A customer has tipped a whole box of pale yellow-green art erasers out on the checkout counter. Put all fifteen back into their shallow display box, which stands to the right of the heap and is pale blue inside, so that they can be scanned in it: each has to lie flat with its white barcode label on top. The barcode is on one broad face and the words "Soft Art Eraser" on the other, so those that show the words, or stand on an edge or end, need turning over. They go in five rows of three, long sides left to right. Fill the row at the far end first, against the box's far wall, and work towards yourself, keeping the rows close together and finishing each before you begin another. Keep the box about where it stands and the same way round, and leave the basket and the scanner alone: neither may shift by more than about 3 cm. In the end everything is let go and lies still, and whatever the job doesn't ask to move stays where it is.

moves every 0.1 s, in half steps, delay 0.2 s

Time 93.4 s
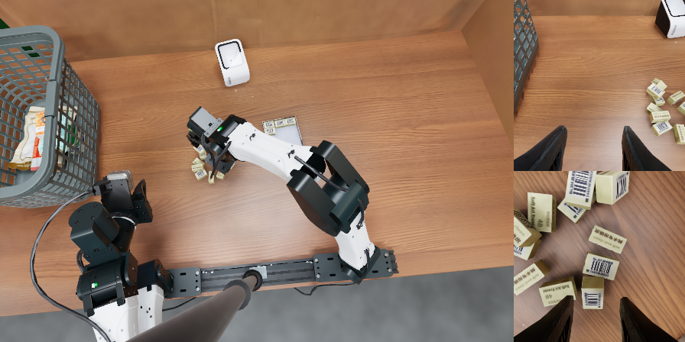C571 R479690329484596521557491582033 L432658301493550586600500508040

R502522498496502496500
R502528496496502496500
R500534494494502494500
R502540494494502494500
R502544492492500492500
R502548492492500492500
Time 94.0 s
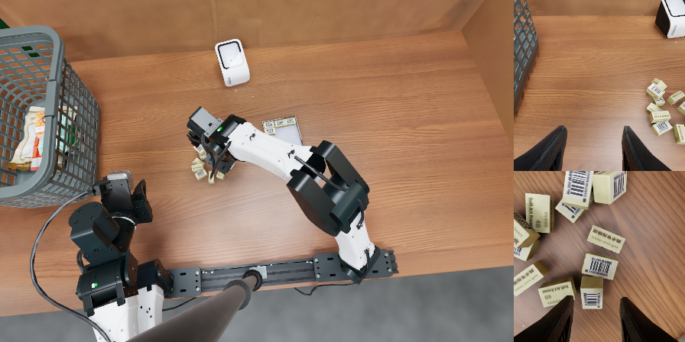C571 R479690329484596521558491581033 L432658301493550586600500508040

R504550492492500492500
R502544492492500492500
R502538494494498494500
R500534494494498494500
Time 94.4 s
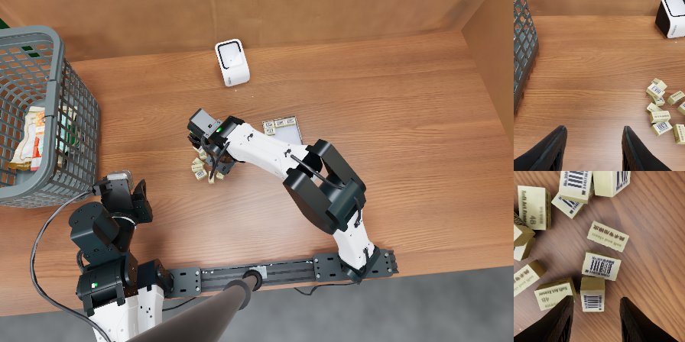C571 R480693329486597520558492581033 L432658301493550586600500508040

R500530494494498494500
R500530494496498496500
R500530496496498496500
R500524496
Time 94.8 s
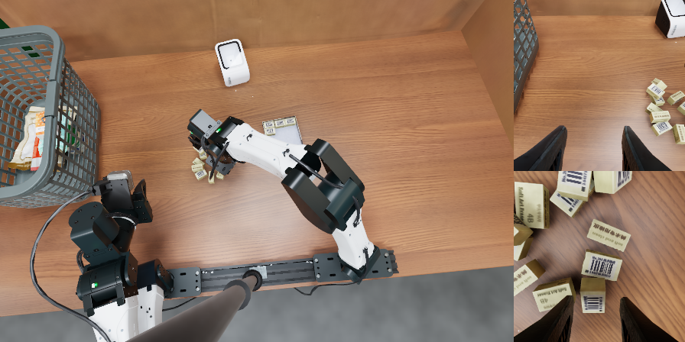C571 R480694328487597519558492581033 L432658301493550586600500508040

R500514496
R498506498
hold
hold
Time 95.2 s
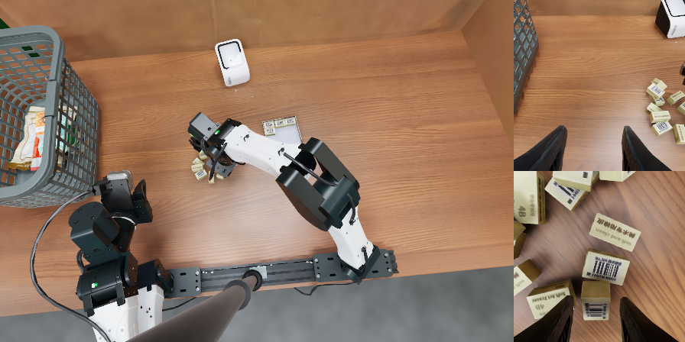C571 R480697328489598518558492581033 L432658301493550586600500508040

hold
hold
R500500500500500500479
R502500500498500500479
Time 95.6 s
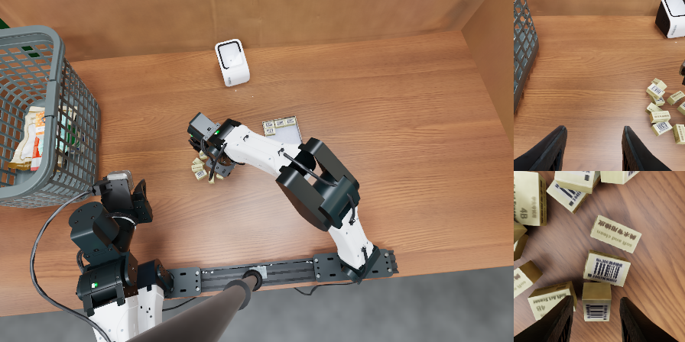C571 R480697328488598518558492581033 L432658301493550586600500508040

R502500500498500500489
R500500500500500500494
R500500500500500500494
R500500500500500500494
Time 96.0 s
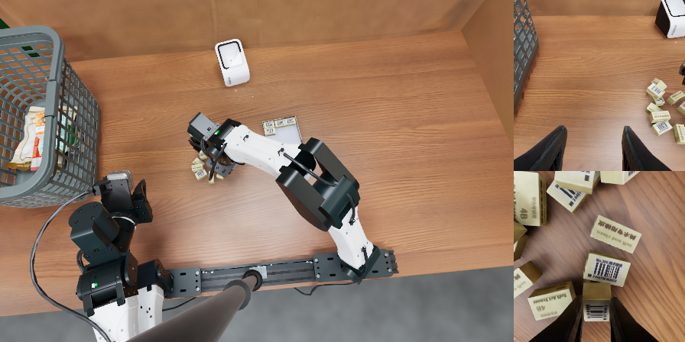C571 R480697328488598518558492581019 L432658301493550586600500508040

R496470504502500502504 L504502502496498492500
R490442507506500506500 L508504504491496486500
R485428511507500510500 L510504504491496484500
R493414522510494506500 L520514509485492475500
R509402524510486500500 L527522513478490467500
R528414539510474495500 L537530522472486461500
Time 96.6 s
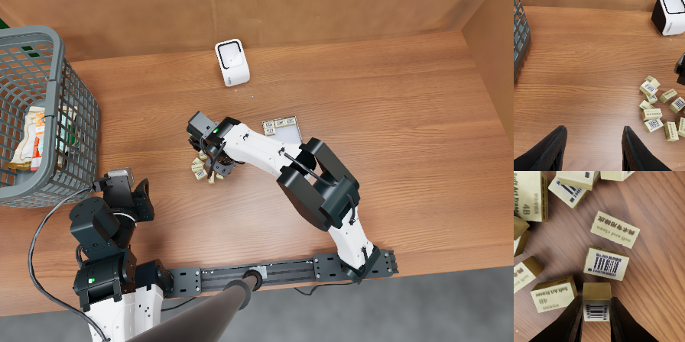C571 R481694327491598516557492582019 L435658302498555584599493507040

R541432552513466489500 L541530526472482461500
R563460563509466482500 L541528524474478465500
R571480566507466478500 L537524526476476469500
R565492557503470480500 L527518523481474475500
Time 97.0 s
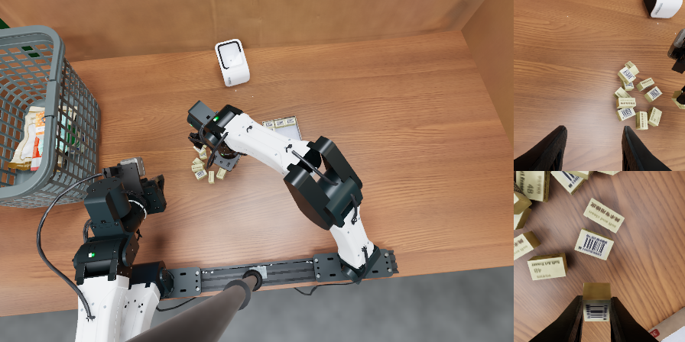C571 R486688331497599514544489589019 L444664305510569572596474511040

R569504554499470478500 L527520523479472479500
R575510554495468476500 L531524524477472481500
R568504551497472480500 L527520523479474483500
R567496555497470482500 L527524521479470487500
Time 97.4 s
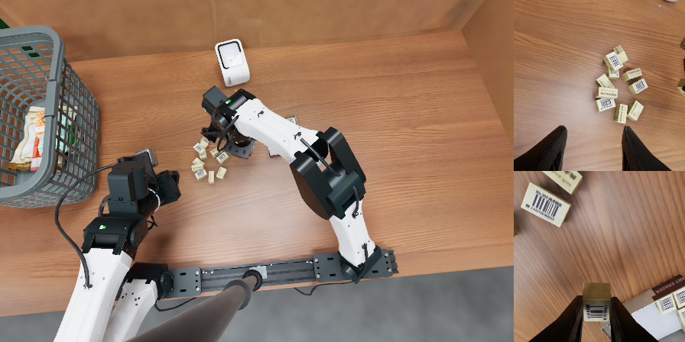C571 R497689338506599511529487595019 L452668308514578561591465523040

R571490556495468482500 L531528520475468489500
R564488551495472484500 L527522517478470491500
R567494555493468482500 L527530515476464495500
R571496556491464482500 L533536516472462497500
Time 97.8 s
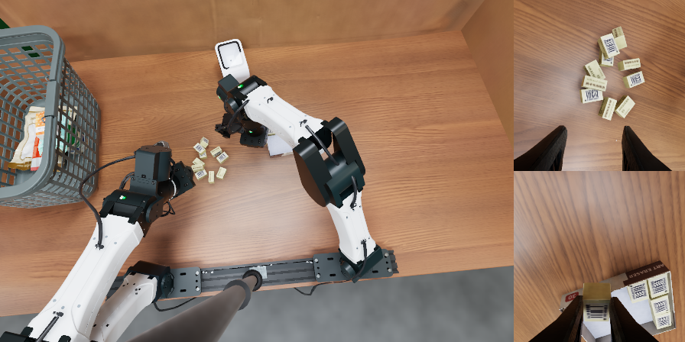C571 R508690345513599508515490598019 L459674311514586549585464538040

R556496545493470486500 L523528513480468499500
R544496536493466486500 L523528517482462501500
R531496530493458486500 L531528522480458505500
R521498523493462490500 L543538528478452509500
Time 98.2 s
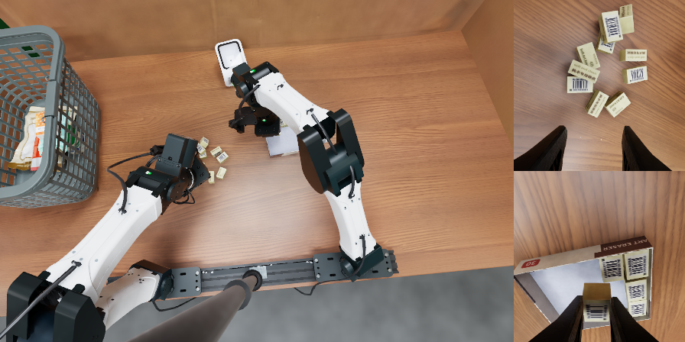C571 R516691351521598505500495600019 L466679313510592538579469553040

R519500517494470492500 L541540526479448511500
R517496515498482494500 L521528519490458509500
R515492513500492496500 L513522519496460510500
R513492513 L509522516495464512500
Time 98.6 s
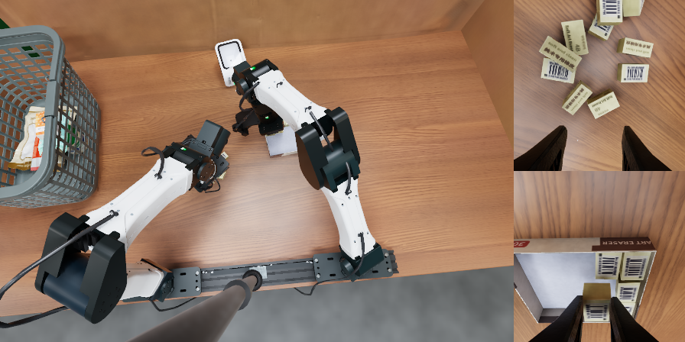C571 R517692352524597504483500598019 L475685318501597526568480570040

R511492511 L515526517495466512500
R511492511 L509524512495472512500
R512494509 L502522508497472512500
R508496506 L498520508499472514500
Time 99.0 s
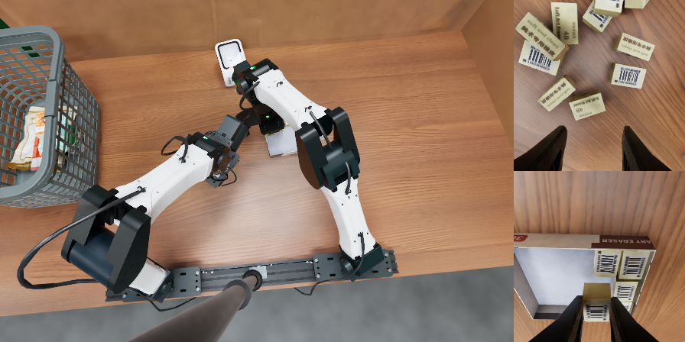C571 R518691353524597505481500598019 L480688320494598521559486580040

R504498502 L494520506499472514500
L494520506499474514500
L492516506499476514500
L486512505503476512500
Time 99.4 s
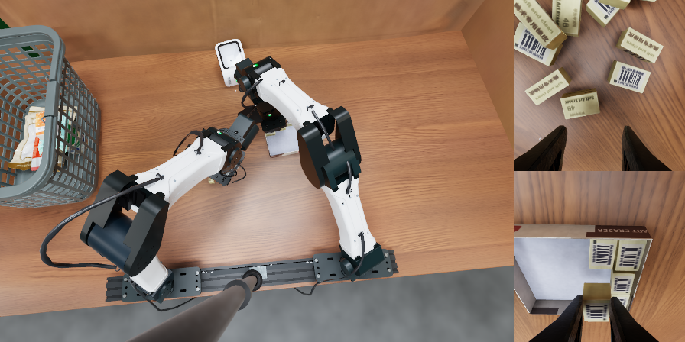C571 R519691354525597505481499598019 L482691321488598518549490586040

L480506505506476508500
L478504503506482508500
L480504501504490508500
L482504501502494508500
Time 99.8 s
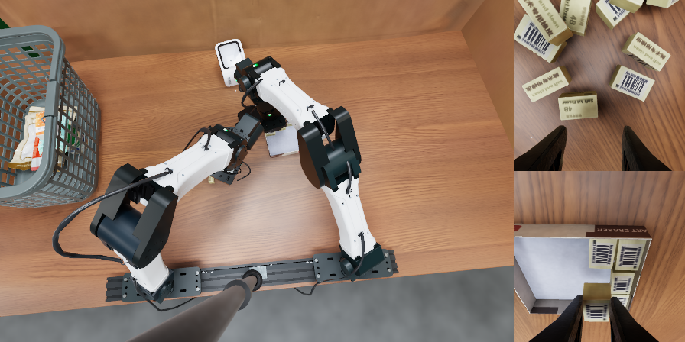C571 R519691354525597505481499598019 L482692322485597517541491591040

L482504499502496508500
L482504499502496508500
L482504499500496508500
L486504499500498506500
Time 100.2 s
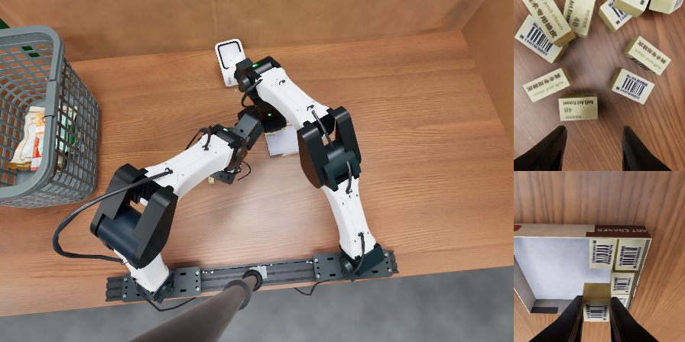C571 R519691354525597505481499598019 L481692322484597517539490591040

L490506500
L494506498
L496506498
L496504498
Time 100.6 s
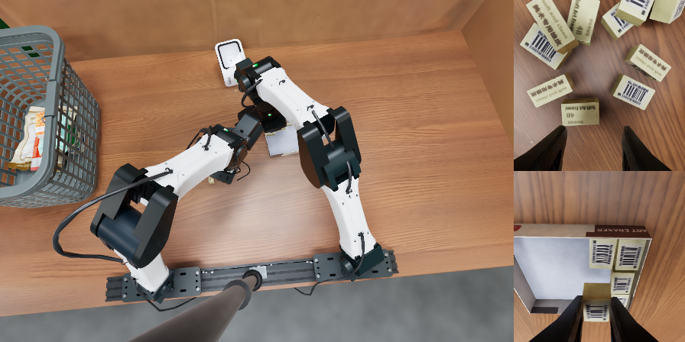C571 R519691354525597505481499598019 L480692322482597518539491592040

L498504496
L498504496
L498504496
L498504496
L498502496
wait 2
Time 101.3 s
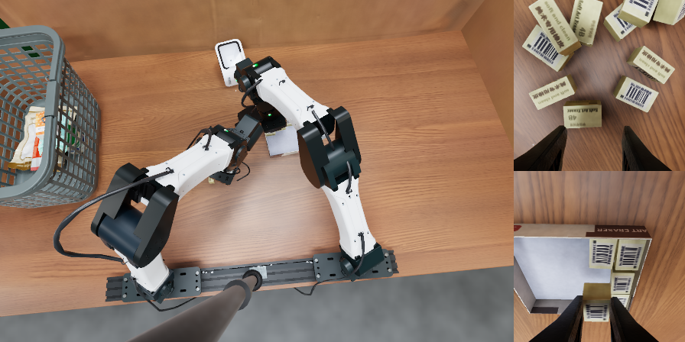C571 R519691354525597505481499598019 L480692321481597517539491592040

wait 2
R504512498496500498500 L494514498496498502500
R510522499 L488526497492498506500
R512526499494500498500 L484530495490498505500
R512518497 L488520499494498504500
R510512497 L494506504
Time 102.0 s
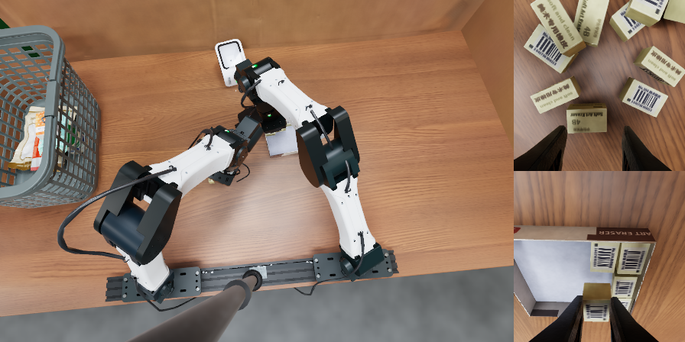C571 R519693353526597504482501598019 L478696321478597514539496592040

R508508496 L498502504
R506506498 L498502502
R506506498
R506506498
R506506496
R504506496
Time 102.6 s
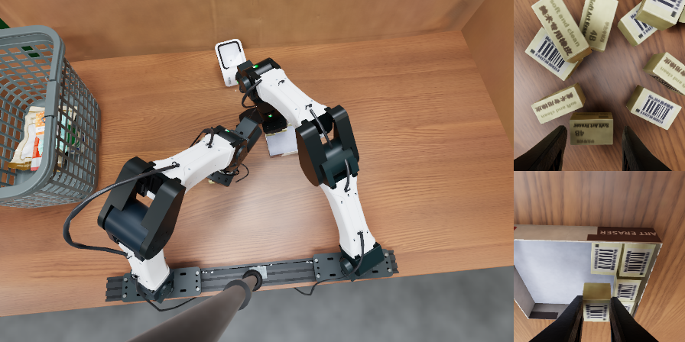C571 R520693354526596503482502598019 L478696321478597513538497592040

R504512494496500498500 L498508498498500502500
R502516492 L496514496496500504500
R502520492494500498500 L496518494494500504500
R502514494 L498510498
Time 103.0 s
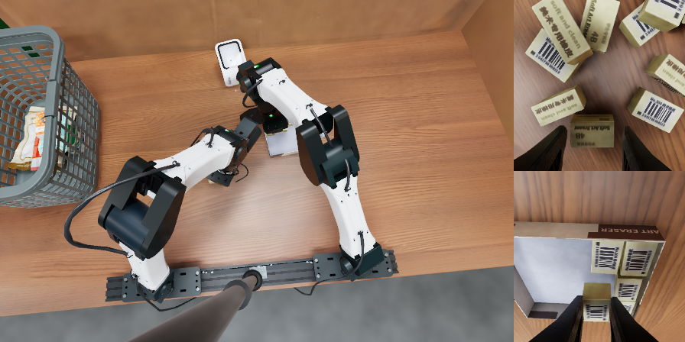C571 R521694353527596502482503598019 L477698320477597511538498593040

R500508496
hold
L502498502
R496500506504500502500 L502498502
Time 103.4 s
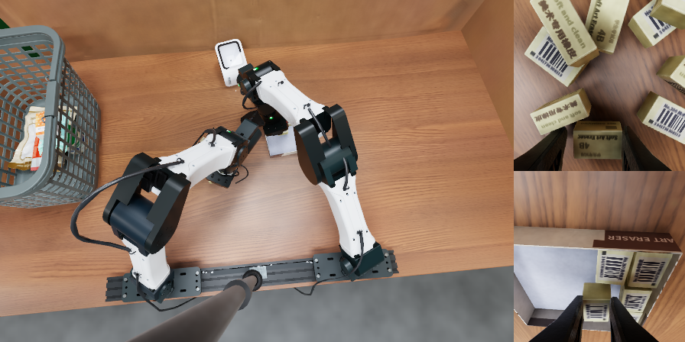C571 R521696353528596500482505598019 L477699320476597510538500593040

R493500512506500502500 L502498502
R491500514506500504500
R491500514506500504500
R494500510
R496500506
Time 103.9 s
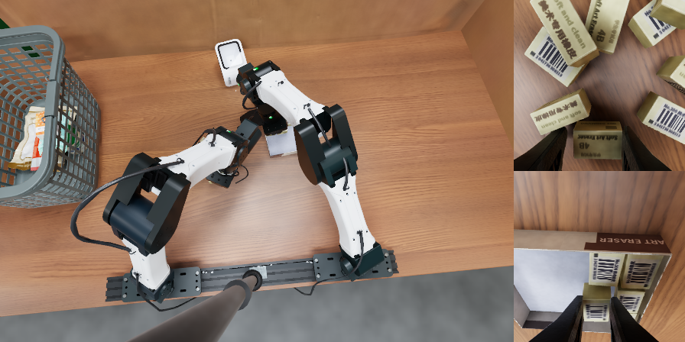C571 R520697354526596503481502598019 L477699320476597510538500593040

R498498504
hold
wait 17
R500500500500500500514 L502498502500500500484
R500500500500500500508 L500500500500500500484
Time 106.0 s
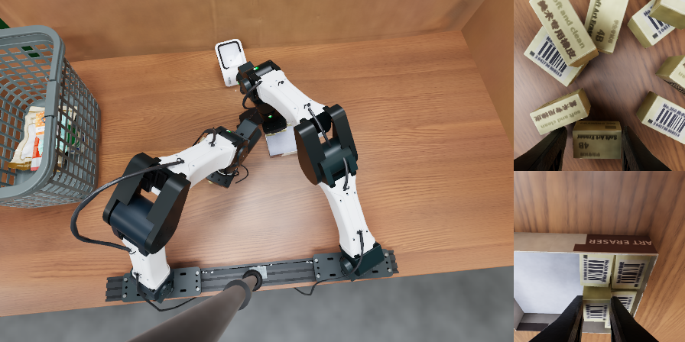C571 R520697355525597504481501598019 L477699320476597510538500593040

L500500500500500500492
L498502498500500500494
L498502498500500500494
L498500498500500500494
